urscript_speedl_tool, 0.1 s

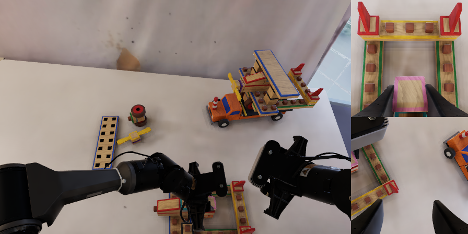R 195 485 222, -25 82 51, 45 -37 81, 49. L 86 631 200, 49 87 1, 2 0 -100, 31. Camera 733, 0 79 61, 100 0 0

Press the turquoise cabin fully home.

speedl(in_tool([0.000, 0.000, 0.000, 0.00, 0.00, 0.00]), a=5) # right
rq_move(128) # right
speedl(in_tool([-0.007, -0.004, 0.006, 0.00, 0.00, 0.00]), a=5) # left
rq_move(255) # left
